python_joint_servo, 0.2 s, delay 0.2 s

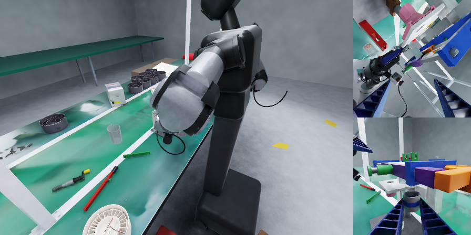R joints 21 -23 29 -98 27 -43 -63, 257 -18 158, 66 73 19, 74 -68 3, 28. L joints 14 84 -41 -129 -162 30 117, 208 108 222, 44 -87 -23, 74 20 64, 77. Camera -163 769 644, 41 -72 -56, -87 -50 0
right.servo_j([0.369, -0.399, 0.505, -1.715, 0.470, -0.754, -1.104])
right.gripper.move(0.028)
left.servo_j([0.250, 1.471, -0.710, -2.250, -2.832, 0.523, 2.049])
left.gripper.move(0.077)

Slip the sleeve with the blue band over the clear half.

right.servo_j([0.333, -0.365, 0.532, -1.681, 0.470, -0.764, -1.114])
right.gripper.move(0.000)
left.servo_j([0.226, 1.479, -0.743, -2.248, -2.798, 0.534, 2.084])
